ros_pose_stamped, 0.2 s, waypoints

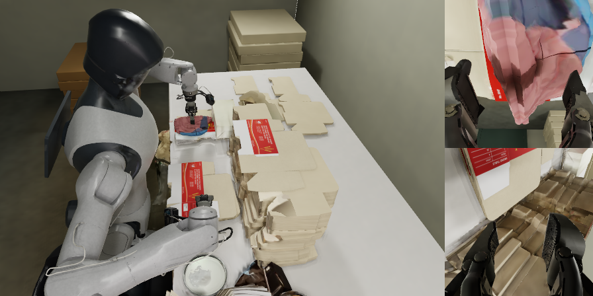R 280 -215 184, 5 81 -59, 3 59 81, 49. L 264 471 83, 1 0 -100, 4 -100 0, 86. Camera 254 -909 996, 9 77 -63, 99 -12 0
right_pose: {position: {x: 0.2797, y: -0.2147, z: 0.1844}, orientation: {x: 0.025, y: 0.892, z: 0.452, w: 0.014}}
right_gripper: {position: 0.0487}
left_pose: {position: {x: 0.2643, y: 0.4711, z: 0.0828}, orientation: {x: 1.000, y: 0.020, z: 0.005, w: 0.001}}
left_gripper: {position: 0.0858}

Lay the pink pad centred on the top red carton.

right_pose: {position: {x: 0.2798, y: -0.2146, z: 0.1844}, orientation: {x: 0.025, y: 0.892, z: 0.451, w: 0.014}}
right_gripper: {position: 0.0503}
left_pose: {position: {x: 0.2630, y: 0.4701, z: 0.0637}, orientation: {x: 1.000, y: 0.020, z: 0.002, w: 0.001}}
left_gripper: {position: 0.0855}
